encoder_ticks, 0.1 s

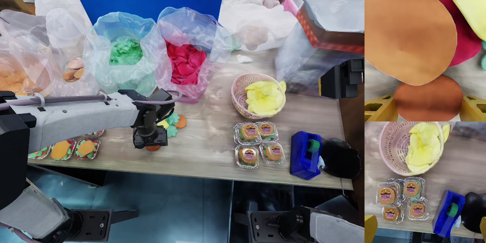R joints -12 77 97 -84 -5 -12, 274 -351 310, 44 0 -90, 3 -100 1, 94. L joints -40 110 67 -47 1 -45, 254 101 12, -1 0 -100, 9 -100 0, 52. Camera 53 -3 569, 46 0 -89, 1 -100 1
1914,2925,3152,1090,1991,1910,94,1597,3300,2808,1509,2055,1539,52

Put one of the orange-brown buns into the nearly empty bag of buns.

1914,2925,3152,1090,1991,1910,94,1597,3266,2884,1392,2055,1540,47
